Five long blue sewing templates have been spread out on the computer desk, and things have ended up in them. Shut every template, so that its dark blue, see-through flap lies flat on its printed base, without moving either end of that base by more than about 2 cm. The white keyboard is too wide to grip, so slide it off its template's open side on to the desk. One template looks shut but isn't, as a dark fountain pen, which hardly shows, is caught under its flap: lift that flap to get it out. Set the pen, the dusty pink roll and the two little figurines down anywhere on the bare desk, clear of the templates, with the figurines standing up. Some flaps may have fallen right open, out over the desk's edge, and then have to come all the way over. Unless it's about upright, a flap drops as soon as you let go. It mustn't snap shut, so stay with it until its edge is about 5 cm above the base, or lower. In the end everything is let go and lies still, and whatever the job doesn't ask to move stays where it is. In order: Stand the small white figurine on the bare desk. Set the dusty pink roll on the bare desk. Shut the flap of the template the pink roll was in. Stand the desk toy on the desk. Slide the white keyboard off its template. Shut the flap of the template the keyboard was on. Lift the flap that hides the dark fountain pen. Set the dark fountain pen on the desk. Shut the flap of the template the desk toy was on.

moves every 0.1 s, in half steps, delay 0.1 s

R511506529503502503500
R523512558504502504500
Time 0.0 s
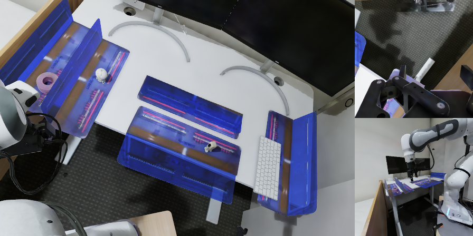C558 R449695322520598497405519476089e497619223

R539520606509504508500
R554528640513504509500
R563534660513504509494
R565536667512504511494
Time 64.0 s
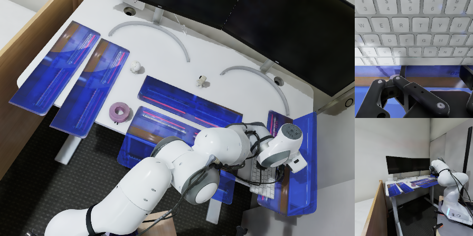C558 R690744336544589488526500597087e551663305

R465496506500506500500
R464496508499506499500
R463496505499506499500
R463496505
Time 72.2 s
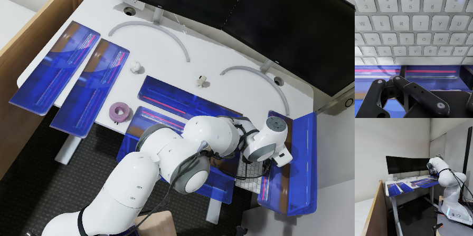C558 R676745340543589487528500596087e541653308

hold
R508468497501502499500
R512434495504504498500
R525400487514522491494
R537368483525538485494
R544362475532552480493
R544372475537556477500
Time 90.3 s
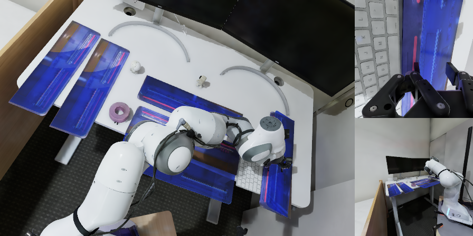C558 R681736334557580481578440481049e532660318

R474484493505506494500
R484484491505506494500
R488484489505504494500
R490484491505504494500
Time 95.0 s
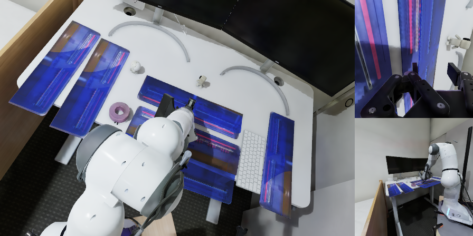C558 R581729392539565565519425564054e511621288

R491502492
R496500496
hold
hold
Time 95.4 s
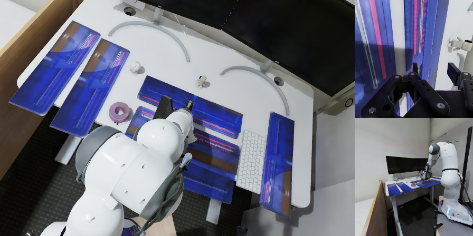C558 R580730390539566565519426564054e511621287

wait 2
R505512512
R508524521499504499500
R512532532
R516536542
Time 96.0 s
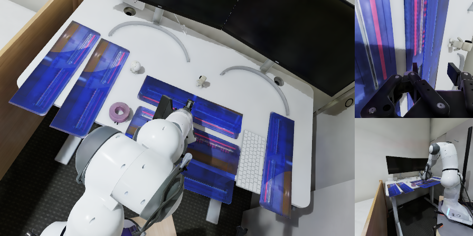C558 R579731391539566564520426564054e511621288

R520534550
R523528553
R524522551
R522520547
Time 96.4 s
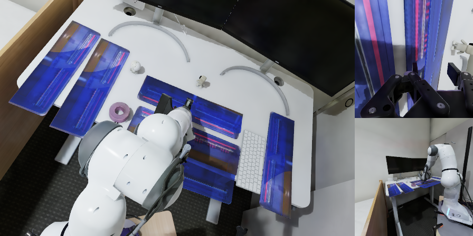C558 R580734395539567564519426565054e512624292

R520516537
R518514527
R517510520
R515508516
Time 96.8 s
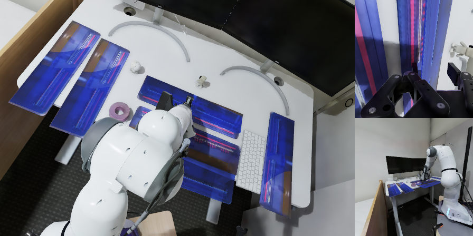C558 R581735398539566564519426565054e512625295

R512508514
R512508514
R509510514
R508508510
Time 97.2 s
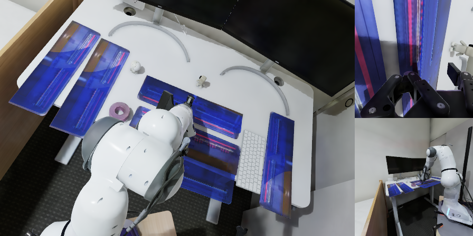C558 R582735399540566564520426564054e513626296

R503504506
hold
hold
R497496497
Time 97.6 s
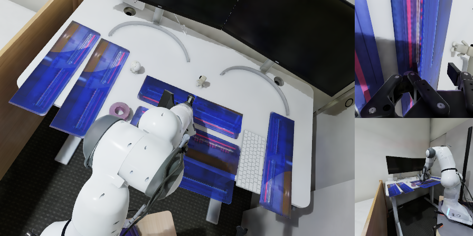C558 R583736400540566564520426564054e513627298

R497498497
R497498497
R497498497
R498498496
R498498496
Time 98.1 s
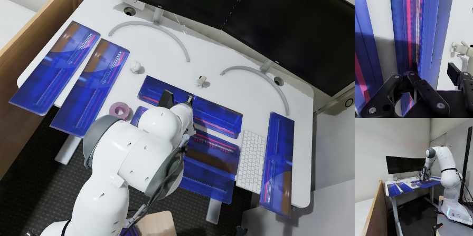C558 R583736400540566564520426564054e513627298

R498498496
R498498496
R500478500499502499500
R502458504500504497500
R503438511497504497500
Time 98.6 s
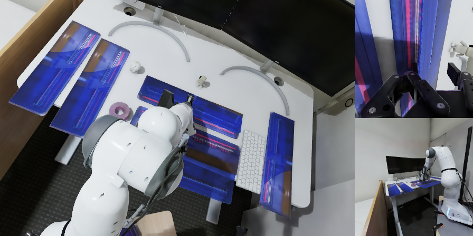C558 R583735401541565564519426564054e511626297

R504424517497504497500
R507418531489504501493
R512416543480502504493
R517426561474500508490
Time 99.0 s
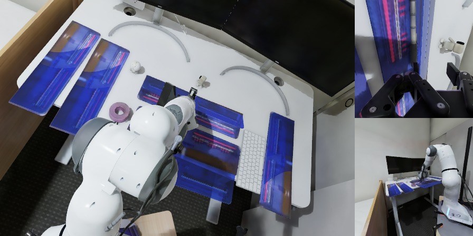C558 R584725404543568560520429567046e508624293

R524432572470496513495
R531448582467496516493
R534460590465496517500
R537476590468496514500
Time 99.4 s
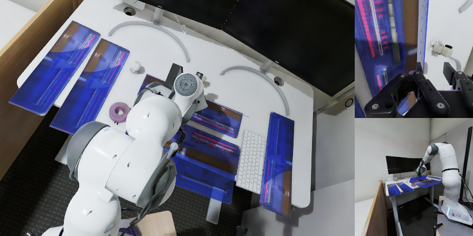C558 R585716413535580548524443578038e508623293

R540490593471496511500
R538506583476498508500
R536514570482498508500
R531516552489500503500
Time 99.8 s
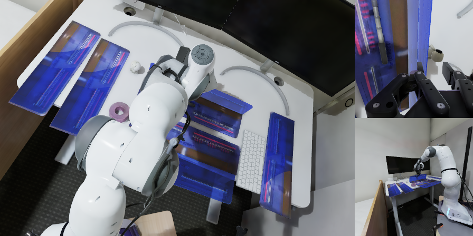C558 R587712422529588538526454585038e510627299

R527516535493500502500
R524512521
R518510513
R516508509
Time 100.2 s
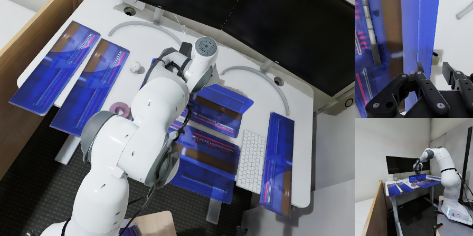C558 R589713426529589537525456586038e512631303

R516508506
R514508505
R512506505
R504504504
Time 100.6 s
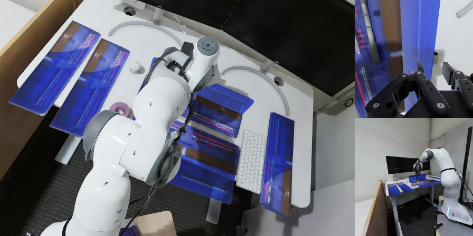C558 R590714426528589536526457587038e512632304

hold
hold
R496498499
R497498497
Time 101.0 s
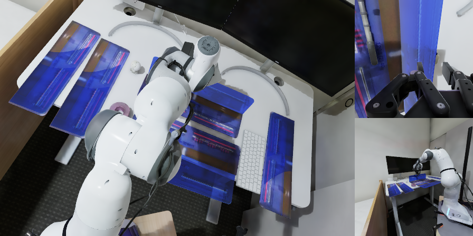C558 R591715427528589536526457587038e513632304

R497498497
R497498497
R497498497
R497498497
R497498497
R497498497
R497472494
R497446492
R492422476496500504500
R487410458492500506500
R476444419480498517500
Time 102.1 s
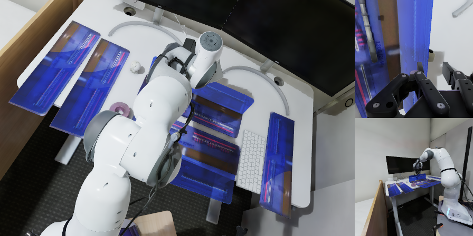C558 R589706426526590535527459587038e512630302

R469484385469494526500
R467532390466494529500
R466566410468492530500
R472578442474494523500
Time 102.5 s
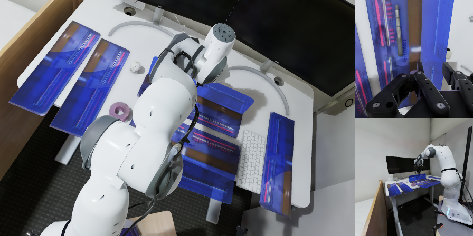C558 R584705411513597520529477593038e512627297

R474576466480496519500
R485562484486496512500
R494548492489498509500
R503530497495498506500
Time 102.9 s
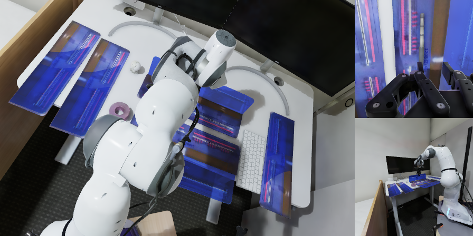C558 R579715406504599511528489595038e513628298

R507516501
R510508504
R510504504
R509504505
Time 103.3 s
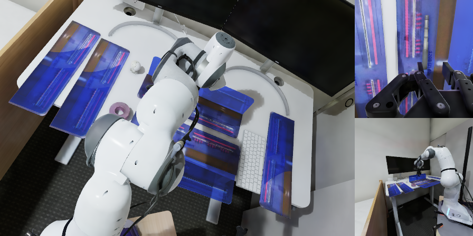C558 R579716406503599510528490595038e514629299

R509506505
R507506504
R503504503
hold
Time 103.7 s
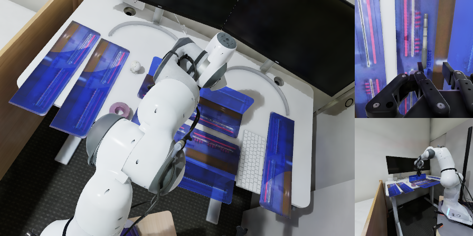C558 R580717406503599510528490595038e514629300

hold
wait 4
R499526499
R497554500
R499582501
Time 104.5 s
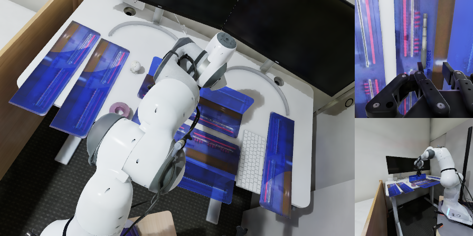C558 R580718406502600509528491596038e515630301

R500602506
R503600508
R505590507
R506570508504500496500
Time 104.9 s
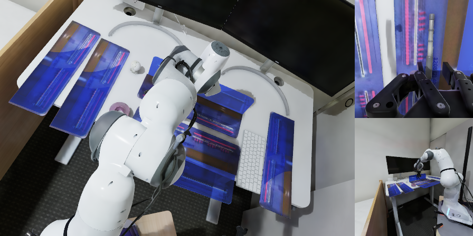C558 R579732407501600507528493596038e516633305

R506556508506500497500
R506542508506498497500
R505538507506498497500
R506526505507500495500
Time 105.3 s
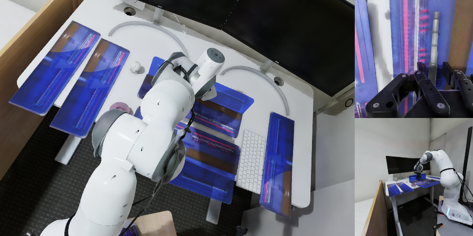C558 R580740407501600507528493596038e516636307

R504516504507500495500
R503508503506500497500
R503504503506500497500
R503504503506500497500
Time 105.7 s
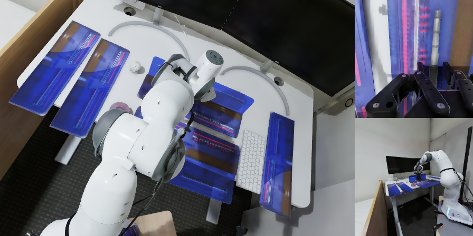C558 R580741407501600507528493596038e517636308

R503504503506500497500
R501504499
hold
R498500496
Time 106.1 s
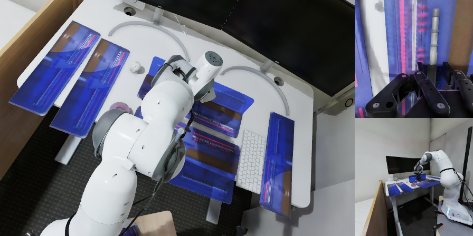C558 R580742408503600509528490595038e517636308

R497496497
R497496497
R497496497
R497496497
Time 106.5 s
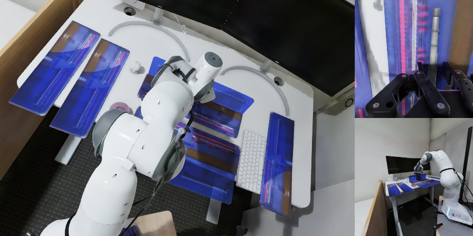C558 R580742408503599510528490595038e516636307

R497496497
hold
hold
hold
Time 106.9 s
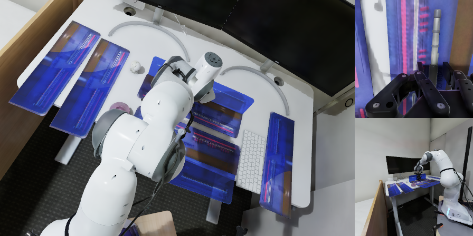C558 R580742408502599510528490595038e516635307

hold
hold
hold
R501502501499500499462
R501502501499500499462
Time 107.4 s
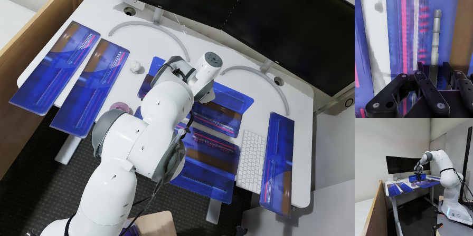C558 R580741408502599510528490595034e516635307

R501502501499500499466
R501502501499500499476
R501502501499500499486
R501502501499500499486
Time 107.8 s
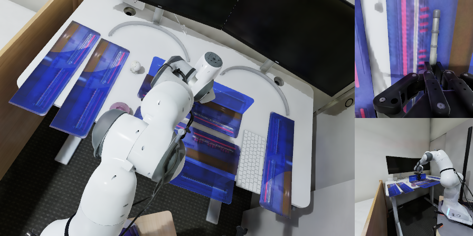C558 R580741408502599510528490595014e516635307

R503502500499500499487
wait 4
R498474487
R492446476500498500490
R462424474499480499490
R430412470497464500490
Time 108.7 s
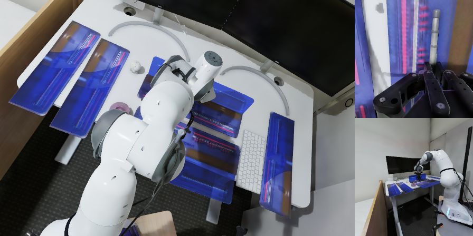C558 R580738408504599510525489596014e515634305

R401430478496446502490
R386454486494436503490
R384478495494432503490
R388492499493430502490
